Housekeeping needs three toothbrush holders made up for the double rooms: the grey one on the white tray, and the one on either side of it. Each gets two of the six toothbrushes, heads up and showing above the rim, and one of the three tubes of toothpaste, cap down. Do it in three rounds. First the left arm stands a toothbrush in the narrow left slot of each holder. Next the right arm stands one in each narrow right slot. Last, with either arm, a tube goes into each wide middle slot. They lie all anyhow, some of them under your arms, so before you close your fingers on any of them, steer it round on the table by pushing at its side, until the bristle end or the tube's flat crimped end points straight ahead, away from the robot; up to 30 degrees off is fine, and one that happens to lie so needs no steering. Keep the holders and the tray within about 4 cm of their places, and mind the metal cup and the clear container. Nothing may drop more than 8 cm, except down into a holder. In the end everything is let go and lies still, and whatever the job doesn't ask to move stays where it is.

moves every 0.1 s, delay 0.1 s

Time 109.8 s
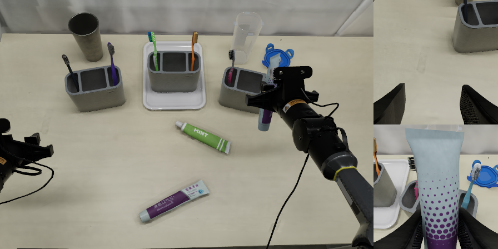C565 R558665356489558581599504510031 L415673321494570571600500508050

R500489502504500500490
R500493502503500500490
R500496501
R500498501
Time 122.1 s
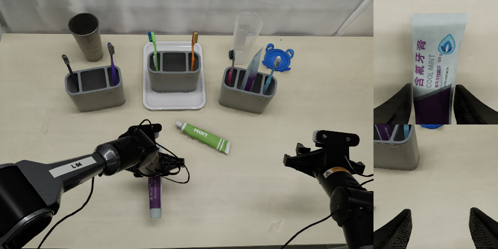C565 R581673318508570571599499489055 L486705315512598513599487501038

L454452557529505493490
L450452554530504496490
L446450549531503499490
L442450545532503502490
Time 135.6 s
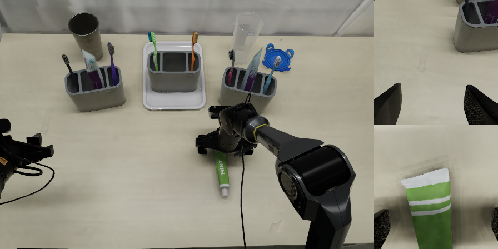C565 R535718331501600499600499499098 L415674321494570571600500509057

hold
R497500496501496500460
R494500492501492500460
R494500492500492499460
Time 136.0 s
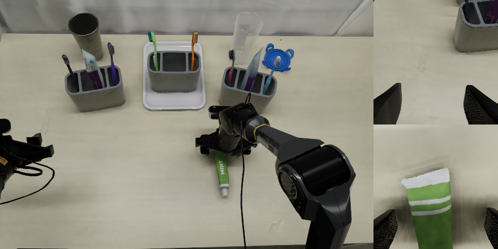C565 R535718331500600499600500500074 L415674321494570571600500509057

R496500493500495499460
R497499495500497500460
R499499496500498500465
R499499496500498500471
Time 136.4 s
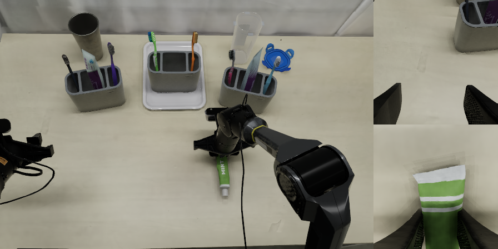C565 R534719330501600499600499505029 L415674321494570571600500509057

R499499496500499500472
R495485504504498502472
R490472511508497504490
R479456529517493509490
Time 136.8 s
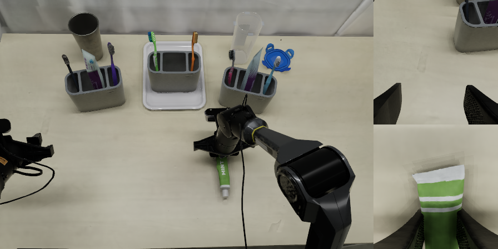C565 R533717330500600500600500506028 L415674321494570571600500509057

R470447543525491513490
R463440554531489516490
R460436558534489517490
R461432556535490516490
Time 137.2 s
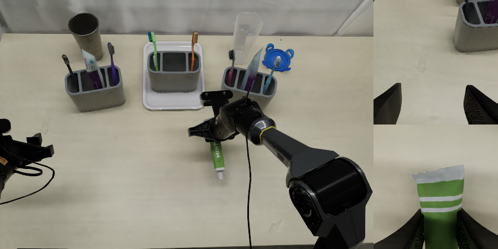C565 R526703342488596524598508517028 L415674321494570571600500509057

R463429554535491515490
R465425551535492514490
R467421549536493513490
R472425543533494512490
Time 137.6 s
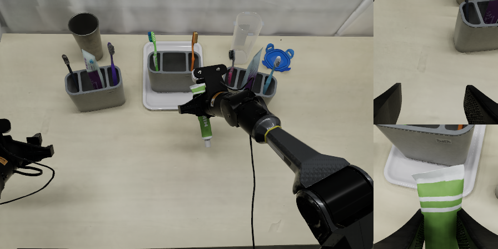C565 R515685358472580553594513531028 L415674321494570571600500509057

R475429538529495511490
R481442531523497508490
R484452526517499507490
R489468517511500505490
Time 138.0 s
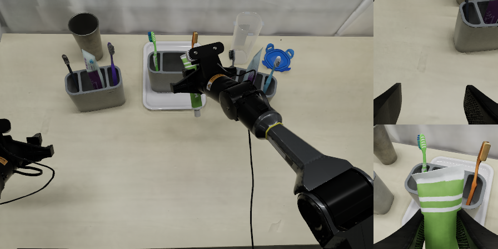C565 R509668369463560570591511539028 L415674321494570571600500509057

R493480511507500503490
R496489507504500502490
R496490506504499502490
R496489506504499502490
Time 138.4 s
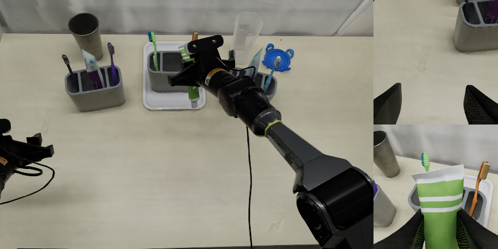C565 R508664371462556573591511540028 L415674321494570571600500509057

R496489506504500502490
R498491505503500502490
R499494504
R499497502
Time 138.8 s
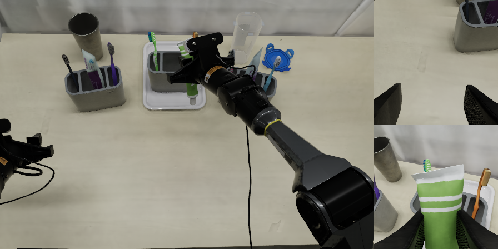C565 R507662372460554574591511540028 L415674321494570571600500509057

hold
hold
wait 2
R496491510506500502490
R491482520511500504490
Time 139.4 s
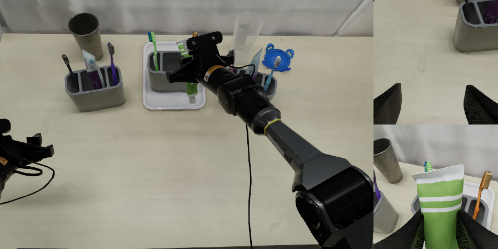C565 R506661373460553575591511541028 L415674321494570571600500509057

R487472531518501507490
R485466538523502508490
R487471539523504507490
R490477538522505505490
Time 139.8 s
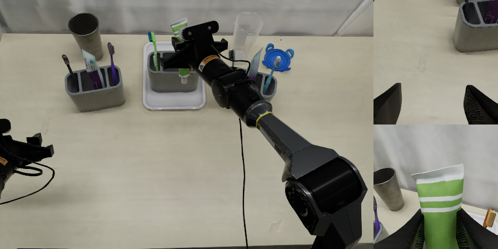C565 R502654383457535583590509543027 L415674321494570571600500509057

R493490532516506504490
R493499526513505503490
R493511519508504502490
R494520514505504501490
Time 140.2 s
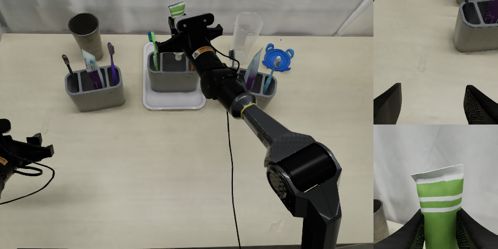C565 R500652394462517591592505538027 L415674321494570571600500509057

R496525508503503500490
R498527504502503500490
R499527501
R499529498500502500490
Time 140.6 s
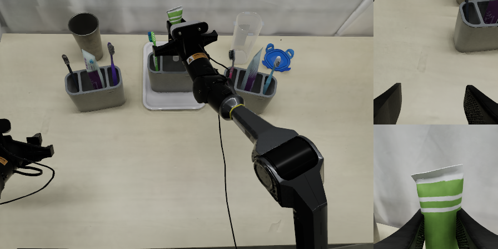C565 R499660397465514593594504534027 L415674321494570571600500509057

R499535496
R499538495499501500490
R499539495499502500490
R499539495
